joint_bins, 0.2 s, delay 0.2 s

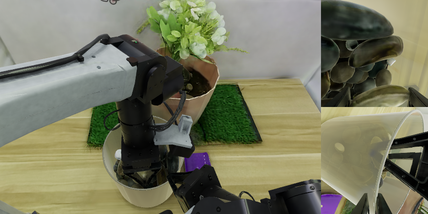R joints 90 81 53 -22 38 -55, 100 50 149, 61 52 -60, 45 40 80, 10. L joints -45 91 73 -81 15 41, 138 108 119, -29 -7 -96, -95 -7 29, 57. Camera -38 96 557, 61 -5 -79, -5 -100 3

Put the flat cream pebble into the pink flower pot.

128 128 128 128 128 128 15 120 122 142 139 109 140 134
